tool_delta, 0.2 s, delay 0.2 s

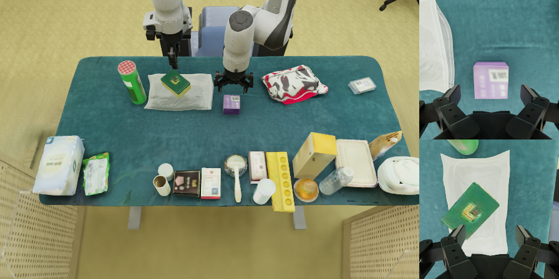R -132 781 745, 0 100 0, 4 0 100, 70. L 87 853 647, 0 100 0, 100 0 -5, 85. Camera 957, 0 89 45, 100 0 0

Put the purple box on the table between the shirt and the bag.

R500500500 L502501492500501500500
